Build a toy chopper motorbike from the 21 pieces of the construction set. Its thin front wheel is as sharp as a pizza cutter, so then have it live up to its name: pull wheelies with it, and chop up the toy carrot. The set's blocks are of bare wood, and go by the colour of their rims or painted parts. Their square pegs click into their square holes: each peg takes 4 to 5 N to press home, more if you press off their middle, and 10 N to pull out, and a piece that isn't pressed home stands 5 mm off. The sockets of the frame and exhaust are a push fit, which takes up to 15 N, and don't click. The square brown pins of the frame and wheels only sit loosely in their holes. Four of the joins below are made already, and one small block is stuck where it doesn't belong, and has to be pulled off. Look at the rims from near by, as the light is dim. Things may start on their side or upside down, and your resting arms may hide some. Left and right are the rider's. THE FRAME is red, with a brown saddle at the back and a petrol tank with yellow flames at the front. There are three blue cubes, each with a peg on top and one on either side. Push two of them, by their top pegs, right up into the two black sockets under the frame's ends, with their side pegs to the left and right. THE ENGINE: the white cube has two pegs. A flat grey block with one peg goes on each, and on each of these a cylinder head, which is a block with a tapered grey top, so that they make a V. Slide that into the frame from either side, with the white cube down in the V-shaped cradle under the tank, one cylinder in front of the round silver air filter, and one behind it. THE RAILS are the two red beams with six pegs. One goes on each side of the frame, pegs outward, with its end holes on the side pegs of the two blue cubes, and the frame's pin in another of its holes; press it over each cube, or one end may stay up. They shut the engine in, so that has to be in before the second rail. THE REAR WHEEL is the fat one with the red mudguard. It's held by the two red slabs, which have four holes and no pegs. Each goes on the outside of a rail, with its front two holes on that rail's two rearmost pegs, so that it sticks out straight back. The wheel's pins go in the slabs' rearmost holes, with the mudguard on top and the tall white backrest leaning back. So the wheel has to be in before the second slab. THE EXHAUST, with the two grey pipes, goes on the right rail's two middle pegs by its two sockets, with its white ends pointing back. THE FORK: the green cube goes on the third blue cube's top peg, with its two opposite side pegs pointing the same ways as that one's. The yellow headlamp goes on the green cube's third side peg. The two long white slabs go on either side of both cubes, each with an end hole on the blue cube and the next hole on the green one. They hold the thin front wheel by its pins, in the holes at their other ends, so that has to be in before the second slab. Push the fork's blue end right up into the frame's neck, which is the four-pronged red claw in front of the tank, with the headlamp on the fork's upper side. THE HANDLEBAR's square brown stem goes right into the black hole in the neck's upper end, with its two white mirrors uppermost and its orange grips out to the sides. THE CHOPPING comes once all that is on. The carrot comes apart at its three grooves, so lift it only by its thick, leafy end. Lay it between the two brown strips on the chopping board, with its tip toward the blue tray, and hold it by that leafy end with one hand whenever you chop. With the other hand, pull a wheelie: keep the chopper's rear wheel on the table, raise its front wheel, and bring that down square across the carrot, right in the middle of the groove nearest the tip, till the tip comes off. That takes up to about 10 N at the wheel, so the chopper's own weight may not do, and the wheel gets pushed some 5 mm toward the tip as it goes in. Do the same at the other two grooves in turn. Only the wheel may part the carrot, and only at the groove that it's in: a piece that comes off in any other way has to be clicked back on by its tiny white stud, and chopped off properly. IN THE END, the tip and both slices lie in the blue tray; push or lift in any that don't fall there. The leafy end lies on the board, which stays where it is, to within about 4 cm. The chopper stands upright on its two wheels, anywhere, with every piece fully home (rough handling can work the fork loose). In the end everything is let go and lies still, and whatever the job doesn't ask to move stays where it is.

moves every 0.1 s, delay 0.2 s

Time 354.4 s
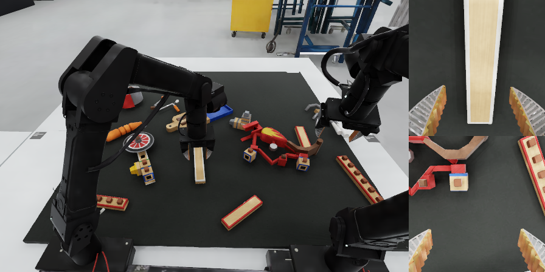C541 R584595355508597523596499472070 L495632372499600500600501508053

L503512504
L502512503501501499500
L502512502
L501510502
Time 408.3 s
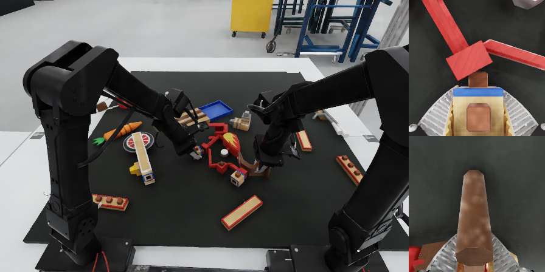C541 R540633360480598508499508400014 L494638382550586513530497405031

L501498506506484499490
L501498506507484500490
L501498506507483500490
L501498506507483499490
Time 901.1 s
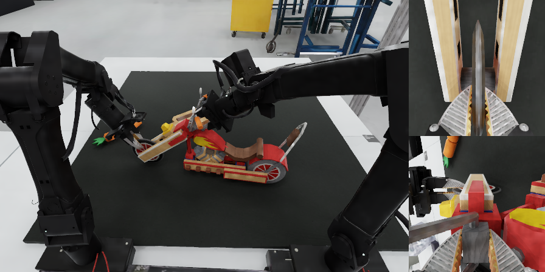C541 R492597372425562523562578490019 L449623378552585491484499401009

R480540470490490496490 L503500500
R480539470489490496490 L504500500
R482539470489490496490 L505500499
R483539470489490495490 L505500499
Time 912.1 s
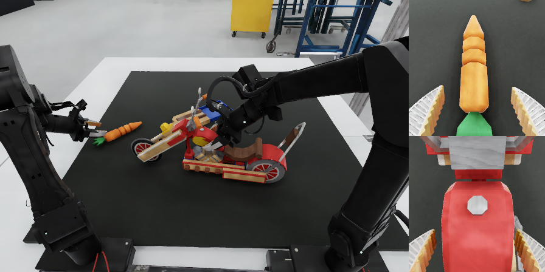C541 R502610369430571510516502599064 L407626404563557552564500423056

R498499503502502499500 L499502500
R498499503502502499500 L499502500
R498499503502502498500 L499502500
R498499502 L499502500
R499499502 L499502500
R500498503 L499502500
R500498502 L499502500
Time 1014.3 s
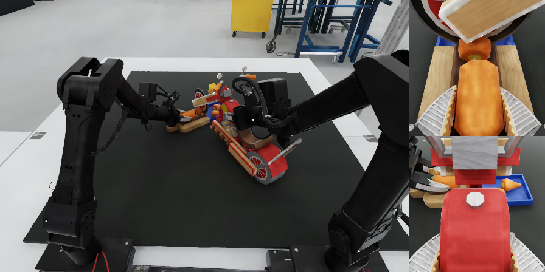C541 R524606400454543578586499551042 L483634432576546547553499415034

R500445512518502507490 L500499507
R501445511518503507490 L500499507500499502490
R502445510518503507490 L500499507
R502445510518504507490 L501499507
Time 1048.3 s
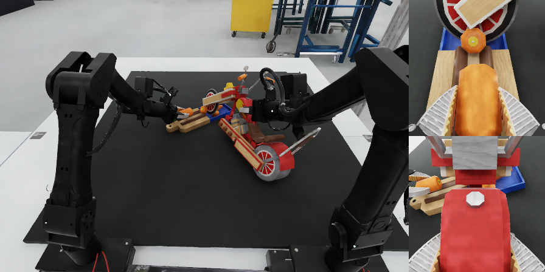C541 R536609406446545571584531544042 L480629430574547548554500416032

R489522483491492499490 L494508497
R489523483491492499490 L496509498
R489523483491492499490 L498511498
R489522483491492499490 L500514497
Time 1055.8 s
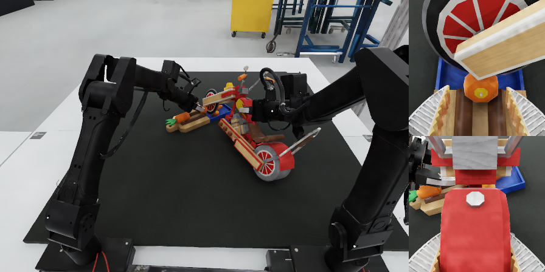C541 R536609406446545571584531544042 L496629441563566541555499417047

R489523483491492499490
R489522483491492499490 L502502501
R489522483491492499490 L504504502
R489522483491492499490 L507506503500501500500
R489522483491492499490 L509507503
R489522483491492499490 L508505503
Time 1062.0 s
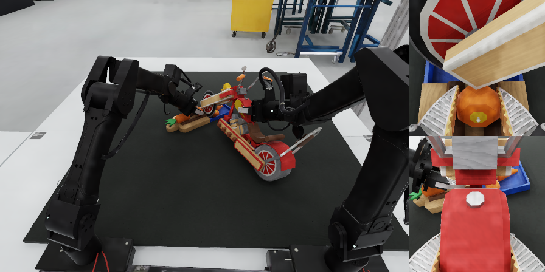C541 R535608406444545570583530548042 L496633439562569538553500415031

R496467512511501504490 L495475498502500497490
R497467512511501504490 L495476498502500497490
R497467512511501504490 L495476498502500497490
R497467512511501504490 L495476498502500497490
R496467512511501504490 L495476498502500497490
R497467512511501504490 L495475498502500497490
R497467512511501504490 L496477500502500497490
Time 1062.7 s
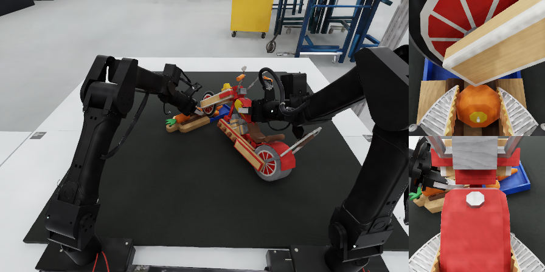C541 R535608406444545570583530548042 L495633438562569538553499415031

R497466512512501504490 L497483501502500498490
R497466512512501504490 L497492500
R497466512512501504490 L498496500
R497466512512501504490 L498496500
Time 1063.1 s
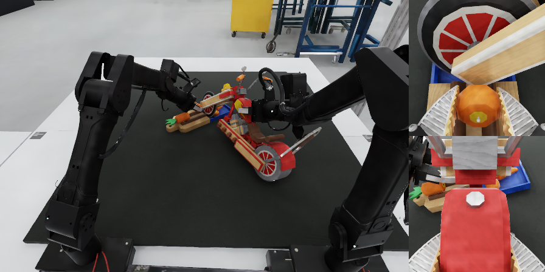C541 R535608406444545570583530548042 L495628438563567539552500415031

R496466512512501504490 L497496500
R496466512512501504490 L497496500
R497467512512501504490 L498496500
R497467512512501504490 L498496500
R497467512512501504490 L498496500
R497467512512501504490 L497496500
R497467512512501504490 L498496500
R498467512511501504490 L498496500
R499468512511501503490 L498496500
R499472510511501502490 L498496500
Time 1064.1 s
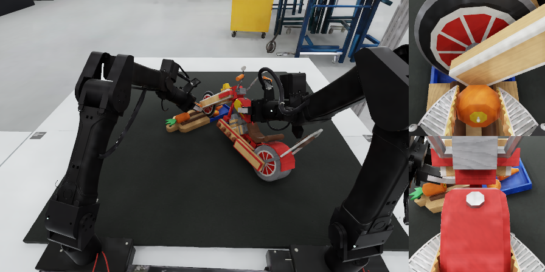C541 R534607406443544570582530548042 L495628438563567539552500415031

R500476507510501502490 L498496500
R500479506509501502490 L498496500
R501479506508501502490 L498496500
R500479506508501502490 L498496500
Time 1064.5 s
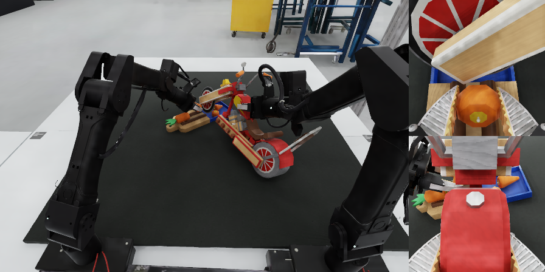C541 R534606407443542571582530548042 L495628438563567539552500415031

R500480506508501502490 L498496500
R500479506508501502490 L499497500
R501479506508501502490
R501479506509501501490
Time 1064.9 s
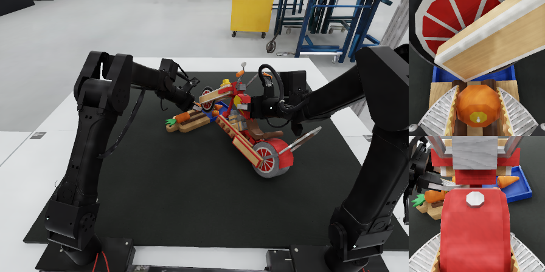C541 R534606407443542571582530548042 L494627438563567539553500415031

R500480506509500501490
R501480506509500501490
R500479506509500501490
R500479505509501501490 L497497498
R500479505509501501490 L494494496
R500477504511501500490 L486486492
R500476502512501500490 L479480488
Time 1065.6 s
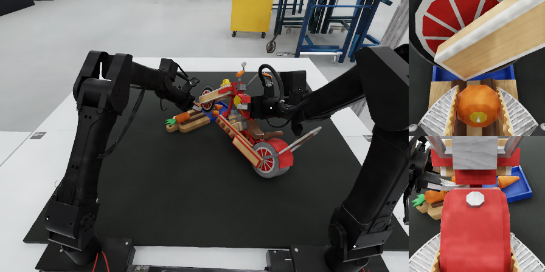C541 R534606407443542571582530548042 L494627437563567538553499415031

R500473501513502499490 L476478484496497499490
R500472499514502498490 L477481480492493498490
R501472497515502497490 L482492475482485497490
R502472495516502496490 L487504470472478497490
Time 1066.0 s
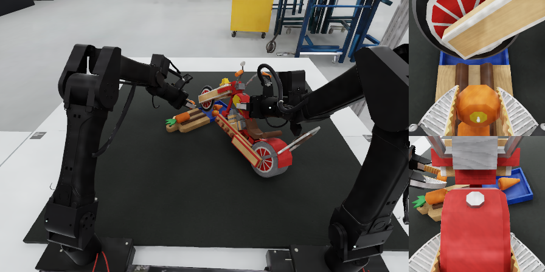C541 R533605407444541571583529548042 L487621434563567539554498416031

R502475494516502496490 L489512468465470497490
R503478494515503495490 L488518467461465498490
R504480495514504495490 L486521465460460500490
R506480496514505494490 L486520464460458502490
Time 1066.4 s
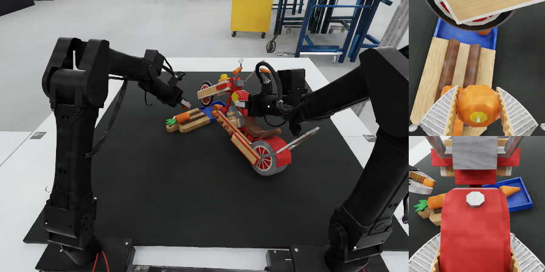C541 R531601406445538574583523550042 L482618425558574534571474434031

R509479497515508494490 L487519463461456504490
R512478499516510493490 L488518462462456506490
R515478501516513493490 L486519461464454509490
R517478503516515493490 L484520459465453511490
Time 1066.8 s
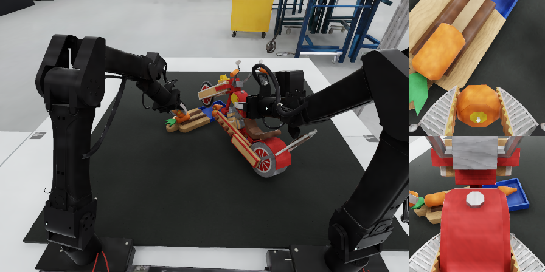C541 R531601404449539577586517548042 L479621416547585524588457478031

R520478504515517493490 L483520458467452513490
R522477505515517493490 L482519458469451515490
R525477506514519495490 L481518457471450517490
R529477507513521496490 L480517457473450519490
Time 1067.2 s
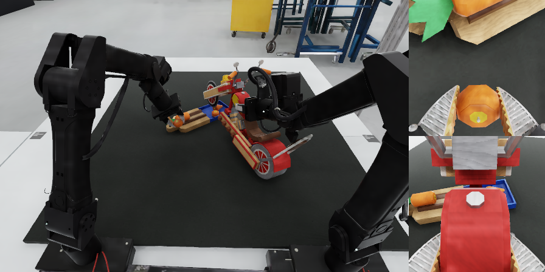C541 R532602404457539581590509543042 L477624407536592515589461523031

R533478509512523498490 L480517460477454520490
R536479509511525499490 L480518464481458520490
R538480509510526499490 L482520472486469517490
R539481508509527500490 L485521480490479514490
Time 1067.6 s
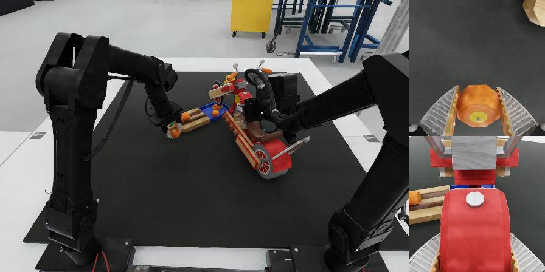C541 R535602405467540586594502535042 L475628397521598504572482567031

R539484508508527501490 L487521487494488512490
R539486508506526502490 L490524491496493510490
R539489508504526503490 L492527493497496509490
R539492508503527504490 L494528497498498508490
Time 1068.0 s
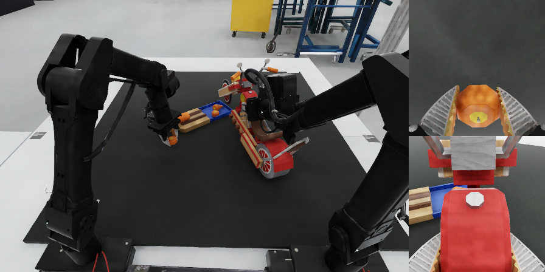C541 R540602407480540589597497523042 L472632392514599498557493582031

R539494508502526504490 L495526499498499508490
R538495510501526504490 L495526498498499508490
R536494511502525504490 L494526496497500508490
R533494512502524504490 L493525495496500509490
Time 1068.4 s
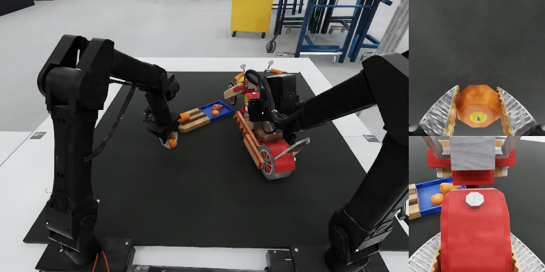C541 R543604406486543589598496518043 L472634393514599500556492582031

R532495512503523504490 L493523495496500509490
R532498511502522504490 L494522495496500509490
R532499510502522504490 L494521495497500508490
R532499509502522503490 L494521495497500508490
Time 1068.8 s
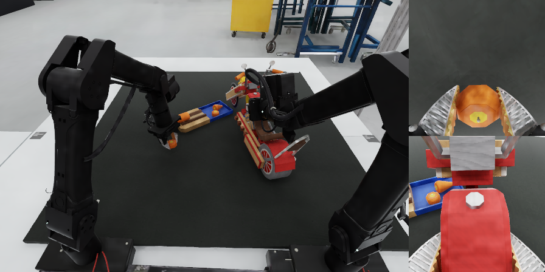C541 R543605407488545589599497515043 L472635393514599500556492583031

R532496509503522503490 L494521495496500508490
R532494510504522503490 L494520494496500508490
R532492510505522503490 L494520495496500508490
R531491510505521503490 L494520495496500508490
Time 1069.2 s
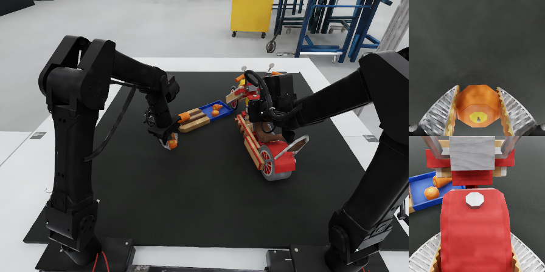C541 R543606407488547587599497515043 L472635393514599500556492582031

R531491510505521503490 L494520495496500508490
R531491510505521503490 L494520495496500508490
R531491510505521503490 L494520495496500508490
R531492509505521503490 L494517495497500507490
R531492509505521503490 L495509498498500505490
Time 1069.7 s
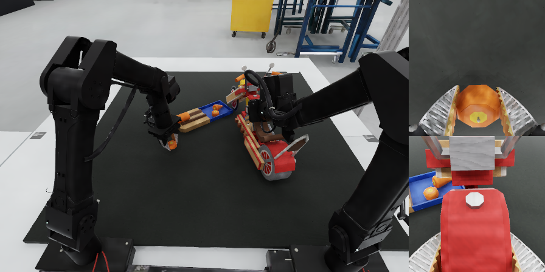C541 R543606407489547588599497515043 L471637392512599498556495582031

R531492509505521503490 L497502500500499503490
R531492509505521503490 L498501500
R531492509505521503490 L498501500
R531492509505521503490
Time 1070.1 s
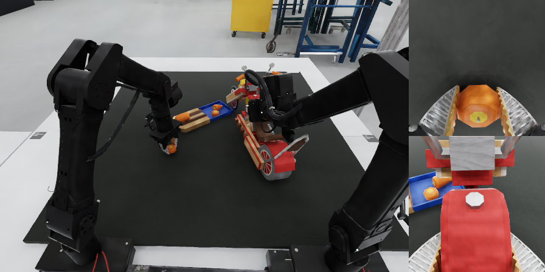C541 R543606407489547588599497515043 L471640391508600497556498583031

R531492509505521503490
R531492509505521503490
R531493509505520503490 L499502499
R530493509504518503490 L499504499
R528493509504516502490 L500505499
R527494509504513502490 L500506499
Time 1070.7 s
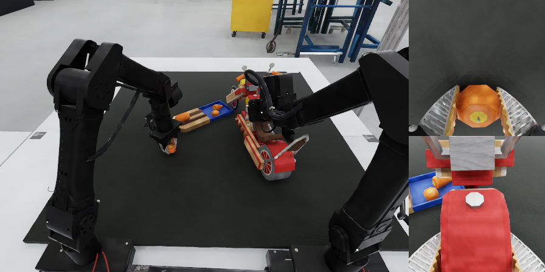C541 R544606407489547588599497514043 L470640392508600497556498583031

R523494509503510502490 L500506499
R520495508503506502490 L499505499
R515495507503503501490 L499504498
R510495506503499501490 L499504498
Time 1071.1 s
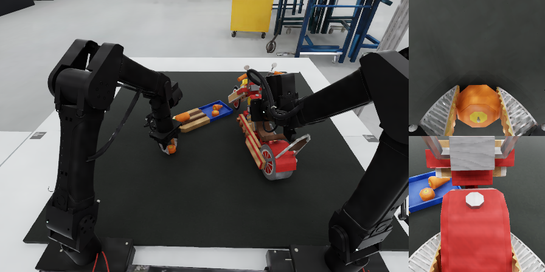C541 R546606408489547588599498513043 L470640392508600497556498583031

R507495505503496500490 L499504498499500501517
R505495504503494499490 L499504498499500501517
R505495503504493498490 L499499498499500501515
R504495502504493497490 L499493498
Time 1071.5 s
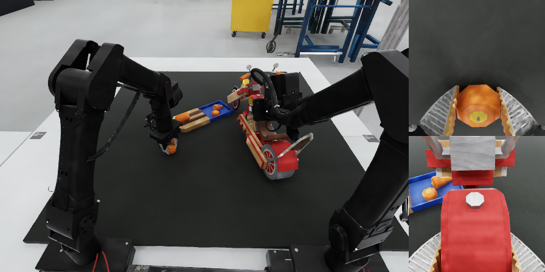C541 R546607408484548586598501518043 L470641392507600497556498583046

R507495502504496497490 L500480498500501500500
R510495503504499497490 L500467499
R513495503504500497490 L501450504503506496500
R514495503504501497490 L503435510507511493500
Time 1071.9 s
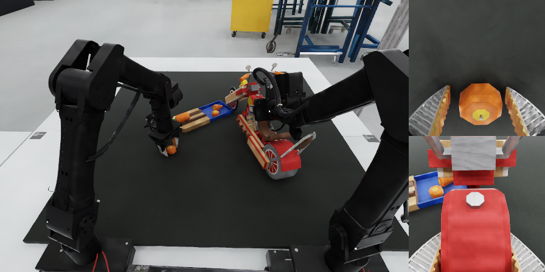C541 R546607408479548585597501523042 L470640391507600496556500583046

R513495503504502497490 L504426517513522487500
R512495503504502497490 L506424521518530483500
R510495502504502497490 L505432524522536481500
R510495502504502497490 L506439526525540481500
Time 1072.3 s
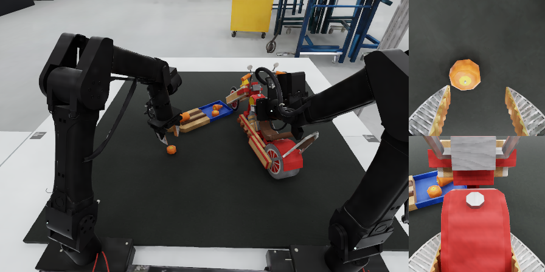C541 R547607408479548585597501523042 L472627396511599503565490576046

R510495502504502497490 L511447529530543482500
R510495502504502497490 L515450535535545482500
R510495502504502497490 L516456539540545484500
R509495502504502497490 L516461539543544485500
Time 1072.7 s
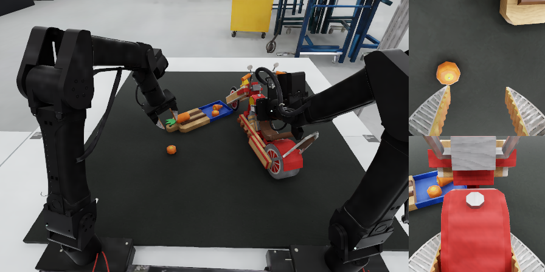C541 R547607408479548585597501523042 L472614402530594514585467542046

R507496501504502498490 L515471538546543488500
R504496501503501499490 L514477537548542490500
R503496501503501500490 L514482539551541492500
R503496501503501500490 L514483541554540493500
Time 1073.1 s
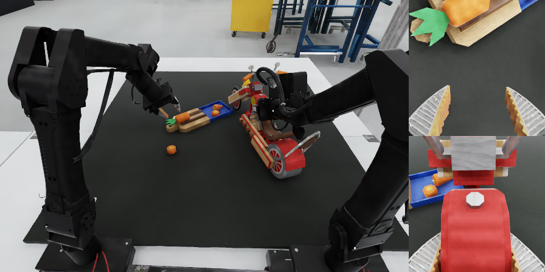C541 R549607409480548586597499523042 L474613410547584527588452495046

R503495501503501500490 L514492542555538496500
R503496501503501500490 L514503542555537498500
R502496500503501500490 L512514538553534500500
R502495500503501500490 L511517535553532501500
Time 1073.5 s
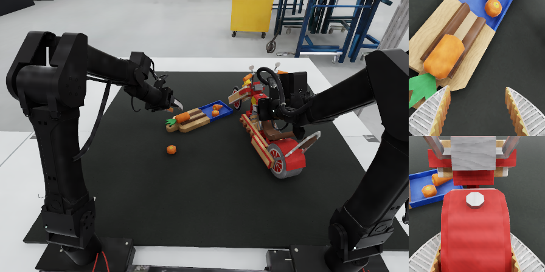C541 R549607409480548586597499523042 L476617419561568541577462449046

R502495500503501500490 L508507529546526500500
R502496500503501500490 L507497524540521499500
R502495500503501500490 L506487515529515498500
R502495500503501500490 L504482509521511497500
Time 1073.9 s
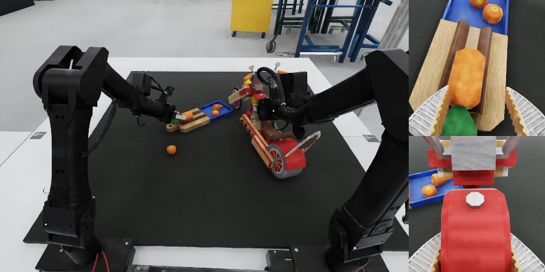C541 R549607409480548586597499523042 L478629426569555547563486423046

R502496500503501500490 L502481506515508497500
R502496500503501500490 L501484504511507497500
R502496500503501500490 L500487502509506497500
R502495500503501500490 L500488502507505497500
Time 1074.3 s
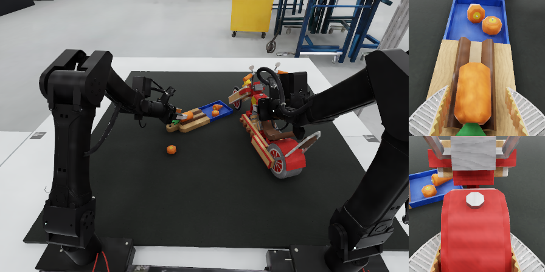C541 R549607409480548586597499523042 L479628428572550549558496419046

R502496500503501500490 L499488502507505497500
R502496500503501500490 L499489502507505497500
R502496500503501500490 L499488502507505497500
R502496500 L499488502506504496500
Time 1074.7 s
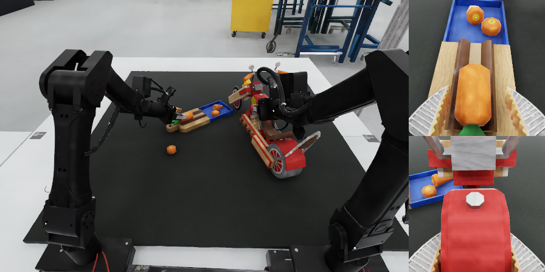C541 R549607409480547586597499523042 L479628428572549549558497418046

R502496500 L499488502506504496500
R502496500 L499489502506504496500
R502496500 L499489502506504496500
R502496500 L499489502506504496500
R502496500 L499489501506504496500
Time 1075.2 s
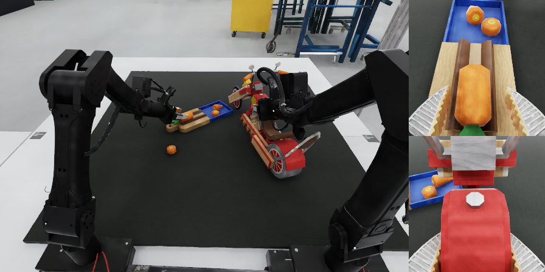C541 R549607409480547586597499523042 L479628428572549549558497418046

R502496500 L499489501506504496500
R501496500 L499491501505504497500
R501496501 L501493500504504498500
R501496501 L501493499504504498500
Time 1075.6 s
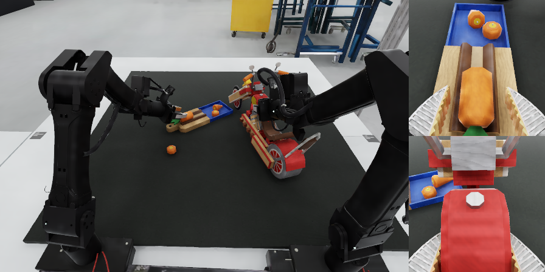C541 R549607409480546586597499523042 L479627429573547549557498418046

R500495501 L501493500504503498500
R500496501 L501493500504503498500
R500496501 L501493500504503498500
R500496501 L501494500504503498500
R500496500 L501494500503503498500
R500496501 L501494500503503498500
R500496501 L500494499503503498500
R500496501 L501494499503503498500
R500498501 L503498501503503498500
R500499501 L505503503503503498500
R500500501500500499490 L507508506503502498500
R500502500 L510511508503502498500
R499504500 L509507509505501498500
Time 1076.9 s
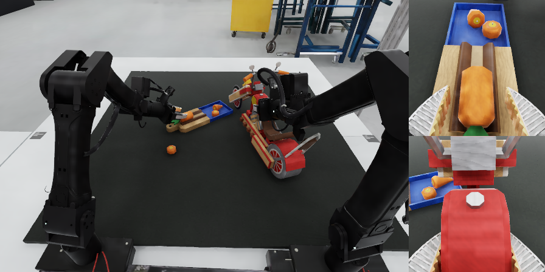C541 R549606409480546587597499523042 L479630429573548549557497418046

R499505500 L508501511506501498500
R499507500499501499490 L508495511507501498500
R499508501 L507498509505501498500
R499509501498500498490 L507497507504501499500
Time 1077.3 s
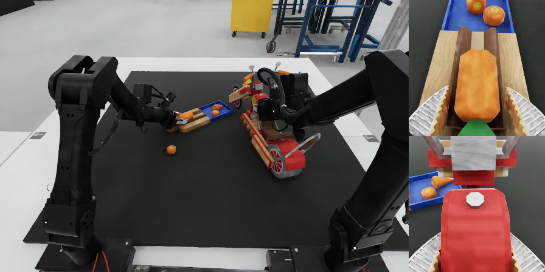C541 R549606409480546587597498523042 L479634429573547549557498418046

R499510501 L507496506503501499500
R499515499496500498490 L506495505503501499500
R499520497494500498490 L506495505503501499500
R500525495492501498490 L506495505503501499500
